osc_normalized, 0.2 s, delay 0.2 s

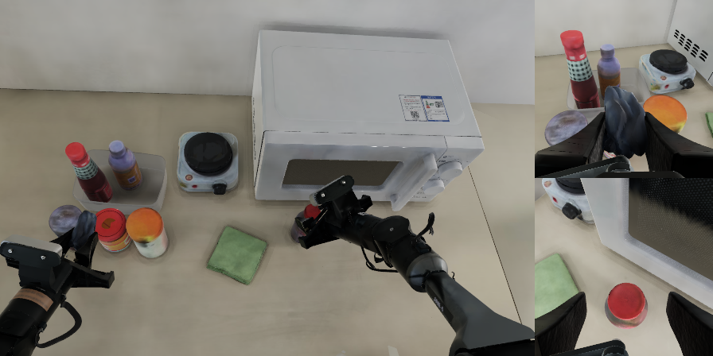R 330 -194 131, 55 36 -75, 53 -85 -2, 72. L 261 229 190, 88 -23 -43, -25 -97 0, 29. Camera 0 -4 881, 48 -11 -87, -5 -99 10

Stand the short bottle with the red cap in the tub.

[0.001, 0.000, 0.003, 0.000, 0.000, 0.000, -0.35, 0.000, 0.000, 0.000, 0.000, 0.000, 0.000, 1.00]
